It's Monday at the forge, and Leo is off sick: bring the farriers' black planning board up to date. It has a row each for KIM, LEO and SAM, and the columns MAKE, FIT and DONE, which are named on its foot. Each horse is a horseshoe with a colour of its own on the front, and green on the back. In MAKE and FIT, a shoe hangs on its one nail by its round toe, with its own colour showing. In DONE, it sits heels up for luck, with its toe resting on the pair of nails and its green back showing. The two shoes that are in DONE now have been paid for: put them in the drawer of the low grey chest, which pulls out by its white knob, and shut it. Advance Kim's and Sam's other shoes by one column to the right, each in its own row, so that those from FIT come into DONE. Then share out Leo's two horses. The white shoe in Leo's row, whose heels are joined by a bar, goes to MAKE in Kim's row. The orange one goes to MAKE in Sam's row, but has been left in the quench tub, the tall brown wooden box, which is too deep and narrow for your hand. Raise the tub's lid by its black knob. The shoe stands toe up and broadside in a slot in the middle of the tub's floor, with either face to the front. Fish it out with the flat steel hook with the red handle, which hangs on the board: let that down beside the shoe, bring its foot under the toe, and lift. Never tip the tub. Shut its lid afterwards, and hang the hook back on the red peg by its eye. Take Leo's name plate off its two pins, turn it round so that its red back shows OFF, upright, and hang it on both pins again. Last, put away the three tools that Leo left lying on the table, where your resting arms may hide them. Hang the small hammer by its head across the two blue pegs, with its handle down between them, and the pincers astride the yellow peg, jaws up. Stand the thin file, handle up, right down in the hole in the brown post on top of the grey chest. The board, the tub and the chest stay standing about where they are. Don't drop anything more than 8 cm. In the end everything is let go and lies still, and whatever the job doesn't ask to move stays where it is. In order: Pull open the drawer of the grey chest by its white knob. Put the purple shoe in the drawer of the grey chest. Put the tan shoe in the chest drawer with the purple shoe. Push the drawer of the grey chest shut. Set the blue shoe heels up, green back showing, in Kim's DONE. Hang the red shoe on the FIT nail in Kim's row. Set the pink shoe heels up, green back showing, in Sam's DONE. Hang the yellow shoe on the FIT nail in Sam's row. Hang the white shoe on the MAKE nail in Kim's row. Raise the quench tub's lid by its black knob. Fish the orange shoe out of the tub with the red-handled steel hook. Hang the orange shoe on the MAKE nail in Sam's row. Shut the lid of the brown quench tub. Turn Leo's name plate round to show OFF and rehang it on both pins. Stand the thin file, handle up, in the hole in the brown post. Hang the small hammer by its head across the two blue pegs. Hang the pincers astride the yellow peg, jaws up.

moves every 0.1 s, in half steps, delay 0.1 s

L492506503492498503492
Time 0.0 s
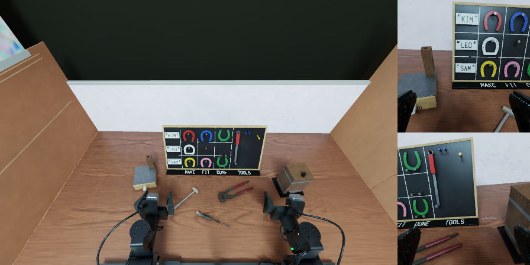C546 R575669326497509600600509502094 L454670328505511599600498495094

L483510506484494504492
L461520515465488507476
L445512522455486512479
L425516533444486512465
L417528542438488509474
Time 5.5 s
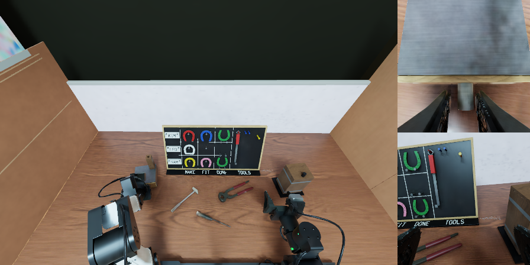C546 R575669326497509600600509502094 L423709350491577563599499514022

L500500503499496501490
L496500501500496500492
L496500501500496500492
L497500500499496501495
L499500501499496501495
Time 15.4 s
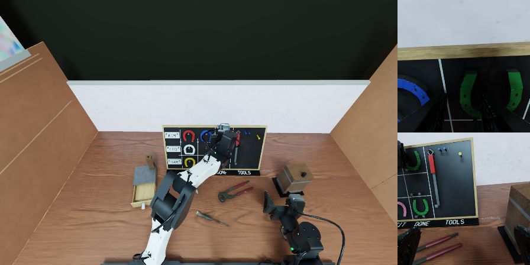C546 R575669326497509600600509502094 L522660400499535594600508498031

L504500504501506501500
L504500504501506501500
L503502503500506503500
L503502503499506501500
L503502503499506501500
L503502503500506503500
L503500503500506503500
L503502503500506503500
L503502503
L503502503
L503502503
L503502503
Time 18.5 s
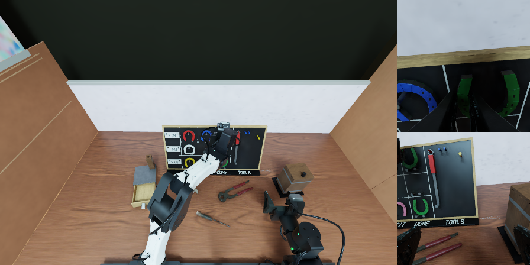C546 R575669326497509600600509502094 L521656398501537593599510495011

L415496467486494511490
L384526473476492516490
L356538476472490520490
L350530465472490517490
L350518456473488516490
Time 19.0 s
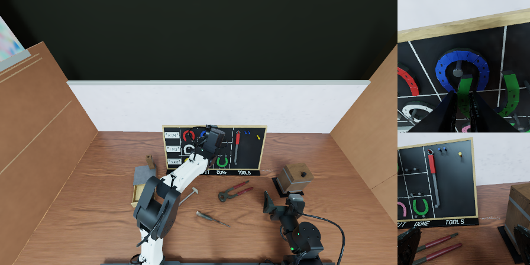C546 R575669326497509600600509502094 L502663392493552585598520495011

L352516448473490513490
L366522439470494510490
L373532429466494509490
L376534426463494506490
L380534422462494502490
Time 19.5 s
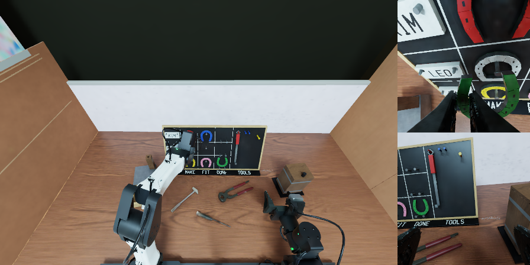C546 R575669326497509600600509502094 L470672382479571567596530499011

L383534419459494499490
L385534415458492495490
L387532412456492491490
L389530411455490481490
L393526412453490474490
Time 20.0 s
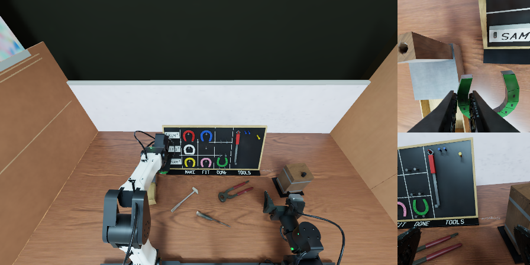C546 R575669326497509600600509502094 L442683364475591534596527498011

L400518419456488465490
L410516423459486459490
L441532443473490465490
L467548465486494472490
L497548483494502483490
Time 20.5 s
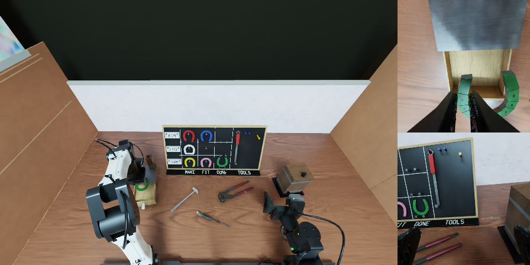C546 R575669326497509600600509502094 L419690346493600501599507508011

L508548489497504489490
L514534489497504492490
L513520484496502493490
L511510486
L508508486
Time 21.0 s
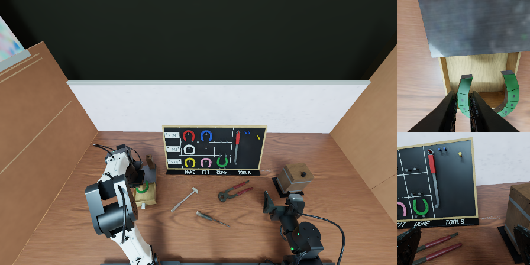C546 R575669326497509600600509502094 L419695346499600500600501506011

L508508486
L507508487
L507508487
L507508487
L507508487
L507508487
L507506490
L504502493
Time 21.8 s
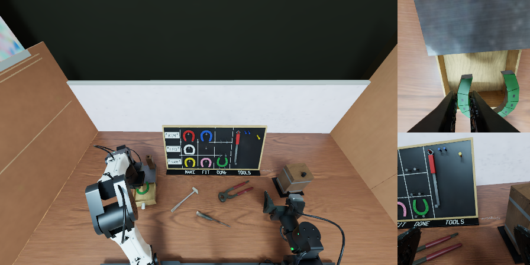C546 R575669326497509600600509502094 L419696345500600499600500506011

L503498497
hold
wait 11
L500508500
L501520501
L500536503503502503490
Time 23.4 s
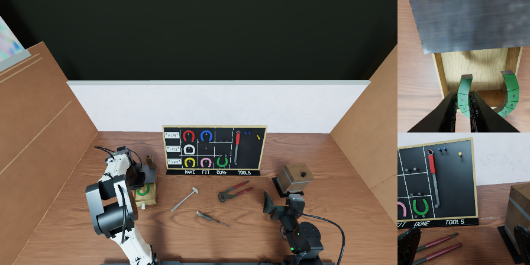C546 R575669326497509600600509502094 L420697344500600498600500506011

L500546503501504501490
L503552500500506500490
L504556499499506501490
L504556496496506499490
L506552494493506499490
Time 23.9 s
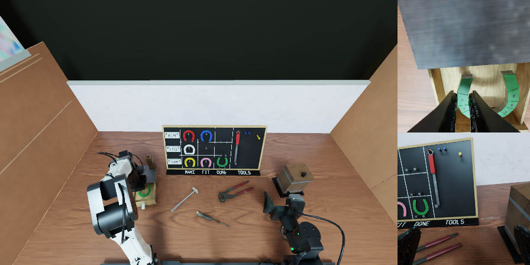C546 R575669326497509600600509502094 L419705345498600504600502506011

L506546494493508499490
L504542496493506499490
L504534496493506499490
L504528496493506499490
L506522497494506497490
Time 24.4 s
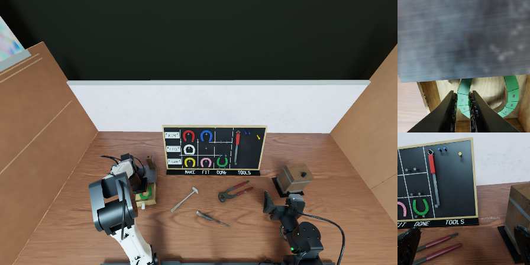C546 R575669326497509600600509502094 L419710345498600503600502505011

L506520497496506499490
L506520497496506499490
L504520496493506499490
L504518499496506499490
L503518500496504499490
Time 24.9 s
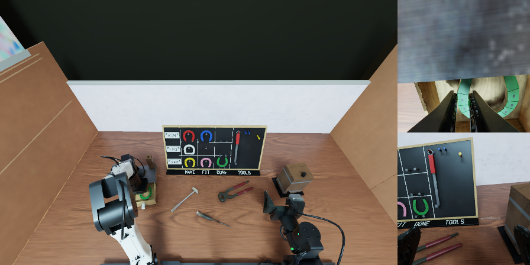C546 R575669326497509600600509502094 L419710345498600503600501505011

L504518499496504499490
L504518499496504499490
L504518499496504499490
L504518499493504499490
L504518499493504499490
L503514500496504499490
L501508501
L501508501
L501508501
L501508501
L503508500
L503508500
L501508501
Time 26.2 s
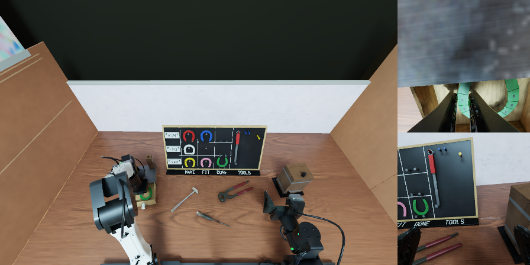C546 R575669326497509600600509502094 L420711344499600502600501504011

L501508501
L501508501
L501508501
L501508501
L501504501
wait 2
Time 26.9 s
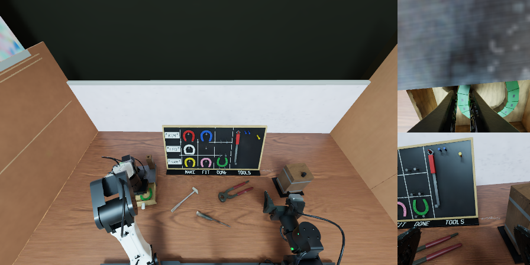C546 R575669326497509600600509502094 L420712344499600501600501504011

L499502501500500500514
L499502501500500500512
L499502501500500500508
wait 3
L500482503
L500466503
L499444504
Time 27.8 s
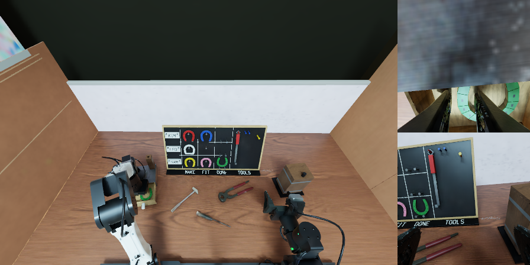C546 R575669326497509600600509502094 L420712344500600500600500503022

L496422510
L502402516510502507500
L507388521514504511500
L553422526527512527500
L596462527537518542500
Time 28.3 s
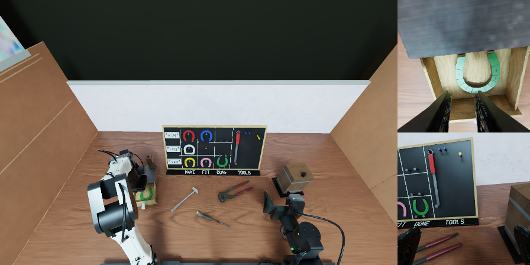C546 R575669326497509600600509502094 L422701345499600501600501501022

L630498502543516545500
L630516476546510542500
L617510481554502533500
L612500495562498525500
L608486516565494514500
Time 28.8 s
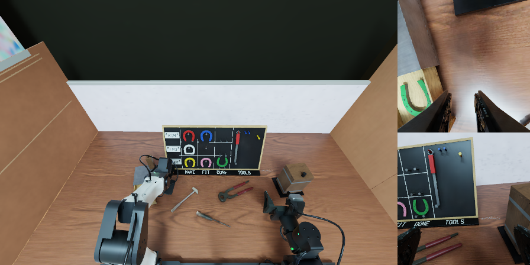C546 R575669326497509600600509502094 L453702349482590540595527484022

L603478526562492505500
L599470536555490498500
L598474540548490494500
L598482540541490490500
L605474547541492484500
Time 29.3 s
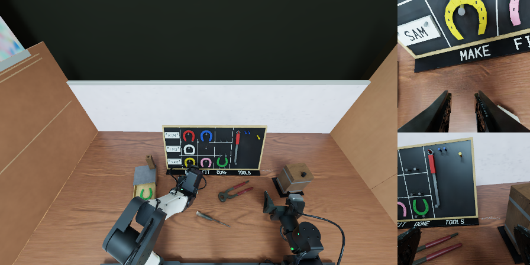C546 R575669326497509600600509502094 L479698358487568572595531489022

L618464548542492480507
L625462544541494476507
L623470529538494473505
L620476517537494471500
L591488527527492476500
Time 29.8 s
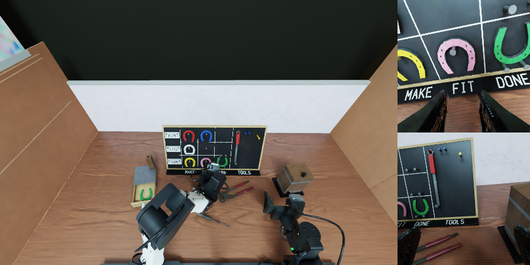C546 R575669326497509600600509502094 L510695367501545589598518490029

L561500543518490481500
L526500548513490487500
L506498545508490491500
L492492531506490494500
L489486523504490496500
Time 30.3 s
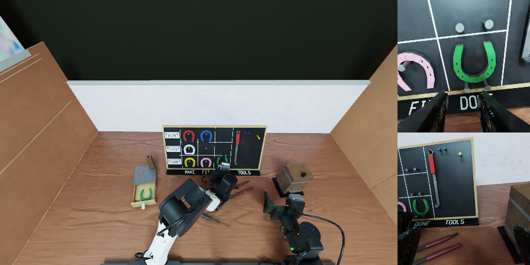C546 R575669326497509600600509502094 L523698372505537593599510491029

L490486516504492496500
L492486514504492496500
L490488513504492496500
L490488513504492496500
L490488513503492497500
L490488513503492497500
L490486513504492496500
L490488513503492497500
L489490511503492497500
L490488513503492497500
L489490511503492497500
L489490511503492497500
L489490511503492497500
L489490511503492497500
L489490511503492497500
L490492510503494497500
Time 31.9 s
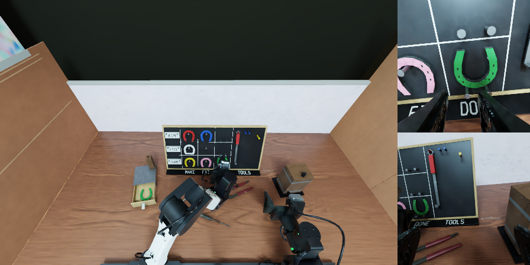C546 R575669326497509600600509502094 L523697374504536593599509492029

L490494507501494499500
L494498503
L496498501
hold
hold
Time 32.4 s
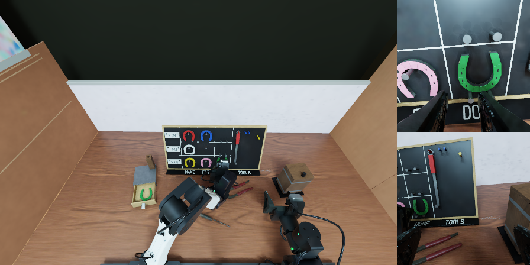C546 R575669326497509600600509502094 L522696375503535594599509494029

L499502513
L499506524
L498510537
L499514544
L503514537
L507512530
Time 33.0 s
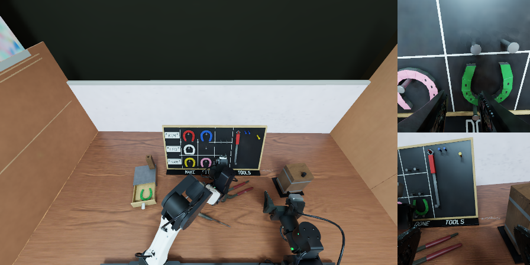C546 R575669326497509600600509502094 L521698381500534594600508498029

L510512521499508501500
L510510518500508503500
L509508511500506503500
L510502507500506503500
L510498504500506500500
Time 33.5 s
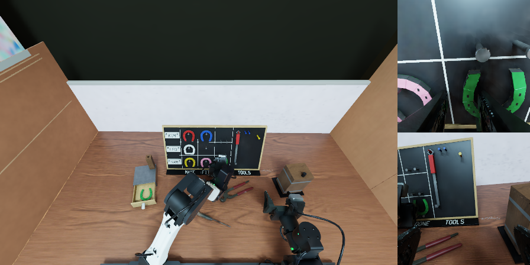C546 R575669326497509600600509502094 L521700385500535594600508498029

L509496503500506500500
L509500503499506501500
L507498501499506501500
L507498501
L507500501
L507500501
L507500501
L507500499
L506500500
L506500500
L506500500
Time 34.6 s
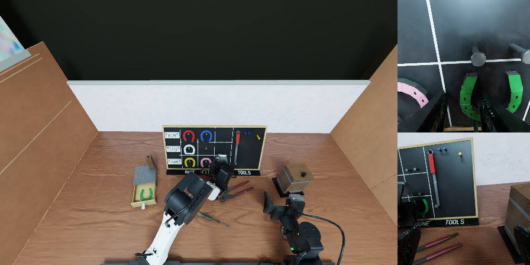C546 R575669326497509600600509502094 L521700385501534594600507496029

L506500500
L506500500
L504500501
L503500500501502501470
L501500499501502501470
L500500500501502501490
L500500500500500500489
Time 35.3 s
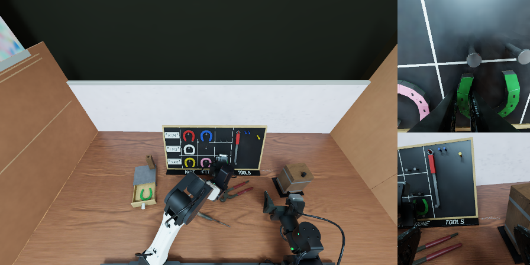C546 R575669326497509600600509502094 L522700386502535594600508495011

L500500500500500500490
L496510487506500503490
L493518473511498506490
L491514469523498505490
L490508470530496507490
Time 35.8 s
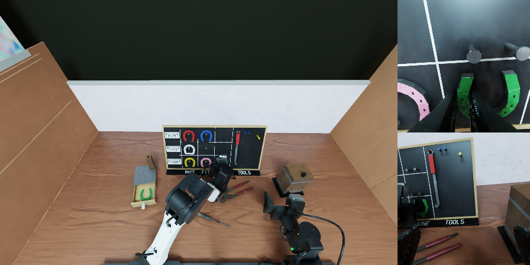C546 R575669326497509600600509502094 L522699385503529596600507495011

L488482475527496507490
L491458477521496510490
L493454470511496508490
L495458462506498508490
L494450452
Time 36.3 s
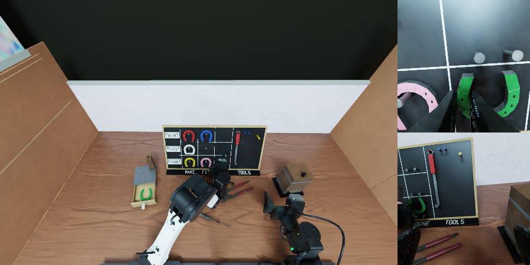C546 R575669326497509600600509502094 L520697383501515599599510497011

L492434451506498500490
L463432472496496507490
L433436494486494514490
L398430501478492520490
L369426505475490520490
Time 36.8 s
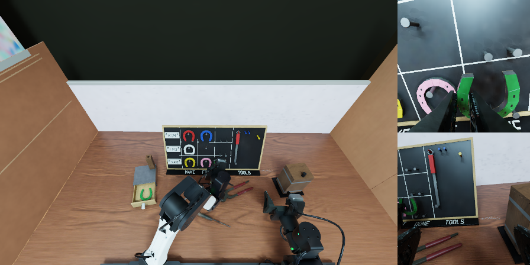C546 R575669326497509600600509502094 L516692378499522598598519497011

L361430487472490517490
L365442469469492514490
L371460452466494512490
L371470443465494510490
L375482436460494506490
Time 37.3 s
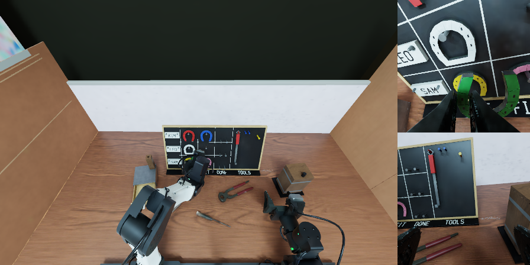C546 R575669326497509600600509502094 L485684376482547586593536500011

L376490432458494503490
L382496432455492498490
L386492436455490495490
L393484449453488485490
L394478460453486479490
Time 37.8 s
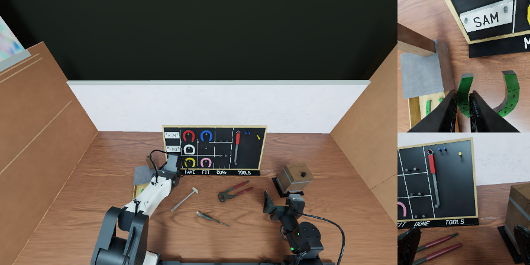C546 R575669326497509600600509502094 L452687357469580552592540493011

L396484471454484469490
L399502480452482464490
L411512477454482455490
L418512475463480449490
L445526485480486458490
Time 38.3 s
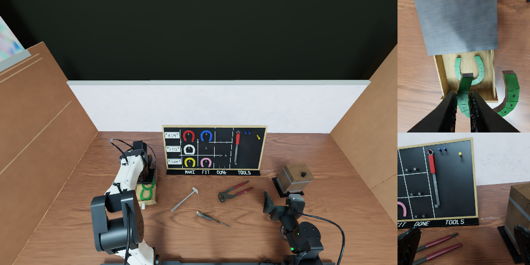C546 R575669326497509600600509502094 L426687346482598507598518501011

L469546495490492468490
L499548499496500479490
L509542503501502487490
L509522506506502494490
L511516494500502494490
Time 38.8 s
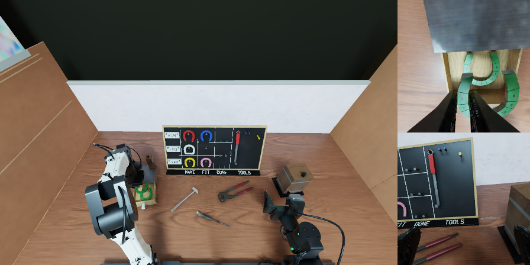C546 R575669326497509600600509502094 L418695345497600499600503508011

L511512489
L510512490
L510512490
L510512490
L510512490
L510512490
L508510491
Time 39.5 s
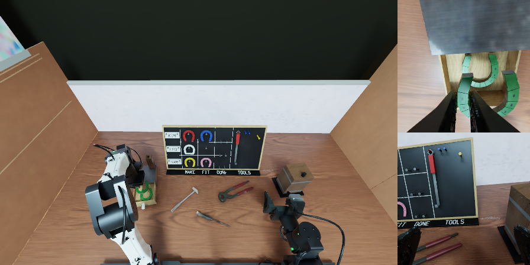C546 R575669326497509600600509502094 L419695345498600500600502507011

L504506496
L501504499
hold
hold
L500514500
L500530500503500500490
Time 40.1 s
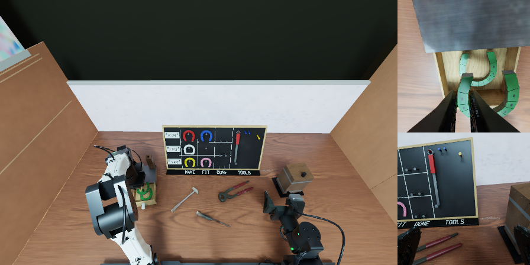C546 R575669326497509600600509502094 L420697345500600499600501507011

L501546499
L501556496500502500490
L503552494
L501544493
L501532496
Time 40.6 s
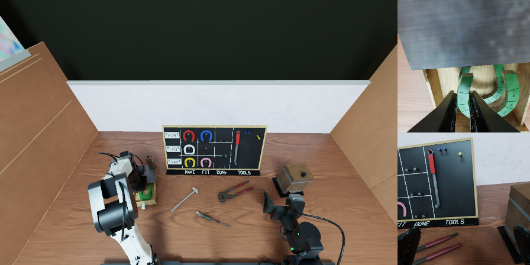C546 R575669326497509600600509502094 L420705345499600501600501506011

L500526497
L500516497
L501508499
hold
hold
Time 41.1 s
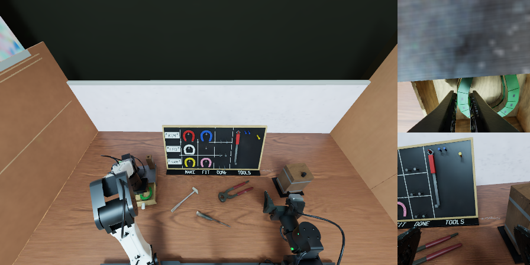C546 R575669326497509600600509502094 L420710344499600501600501506011

hold
L500502500501500501514
L500502500501500501511
L501500499500500500508
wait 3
L500482500
L500466500
L497442503
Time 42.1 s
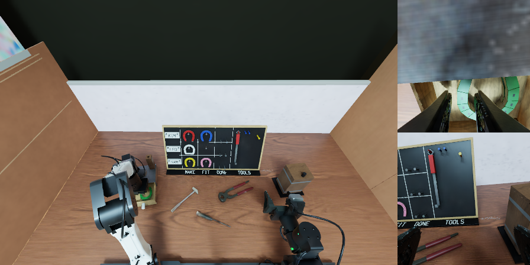C546 R575669326497509600600509502094 L420711344500600500600500506022

L494416514507500504500
L493394518518500507500
L493382513527498507500
L505410480550494509507
L515442450569492509507
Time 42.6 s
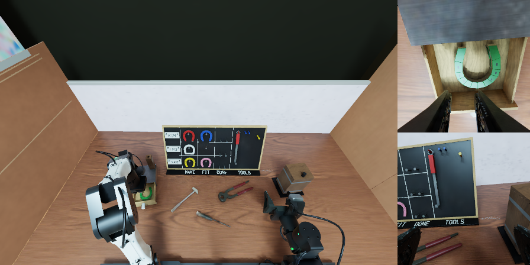C546 R575669326497509600600509502094 L421700341500600499600500506022

L529474413572490506515
L536492406569492504511
L536508423561494501505
L533518440554498499500
L524538467535500498500
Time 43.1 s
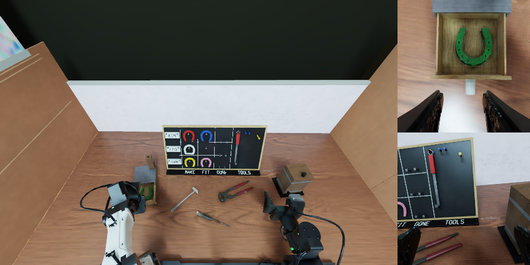C546 R575669326497509600600509502094 L425695327490587548599503515039

L520554486523502497500
L513562501510504496500
L507568507
L495536540503498497500
L488508567503496500500
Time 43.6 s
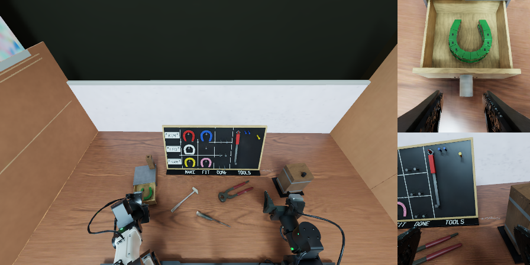C546 R575669326497509600600509502094 L427706325489576564599502515039

L484488582504494501500
L477474592507492504500
L475474591507492504500
L477476589506492503500
L478478585506492503500
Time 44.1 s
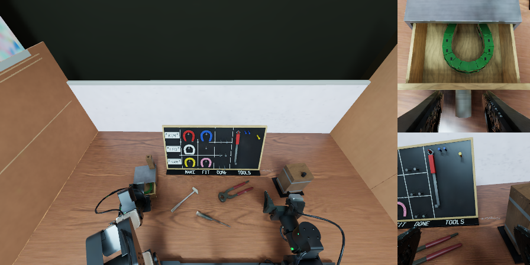C546 R575669326497509600600509502094 L426709337491577563599500514039

L481478582507492504500
L484478565507494504500
L485478552506494503500
L486478545506494503500
L491480544506494503500
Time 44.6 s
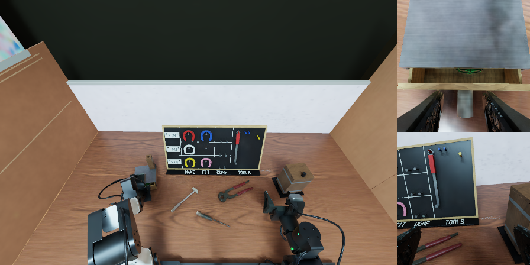C546 R575669326497509600600509502094 L423709348490577563599500515039

L492482543506496503500
L493480541506498503500
L495490523504498501500
L497498509501498501500
L497494509
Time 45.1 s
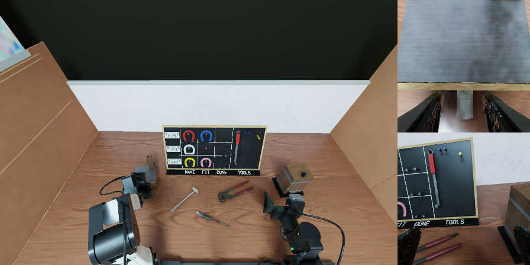C546 R575669326497509600600509502094 L423710352490578562599500516039

L499494510
L499494510
L497494509
L497492509
L499494510
L499494510
L497494509
L499492510
L499492510
L497492509
L499492510
L499492510
L499492510
L497492509
L497492509
L497492509
L497492509
L499492510
L497492509
L497492509
L497492509
L497492509
L499492510
L499492510
L500478503
L500462494
L506424486
L505386483507500504500
